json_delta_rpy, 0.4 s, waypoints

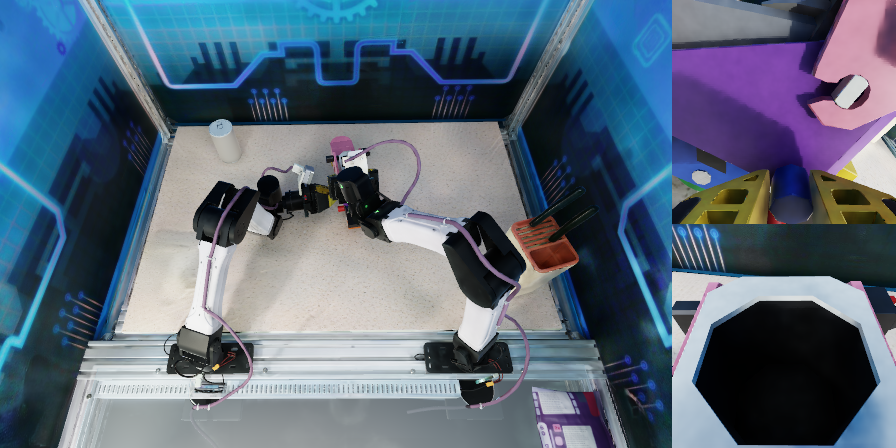R 431 -35 158, 89 14 -43, 16 -99 2, 73. L 426 11 73, 16 -99 0, -83 -13 54, 20. Camera -164 -8 951, 49 1 -87, 0 -100 -2

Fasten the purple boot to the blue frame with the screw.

{"right": {"grip": 0.65}, "left": {"position": {"x": -0.2, "y": -1.2, "z": -0.9}, "rotation": {"roll": 3.5, "pitch": -19.2, "yaw": -0.5}, "grip": 0.10}}
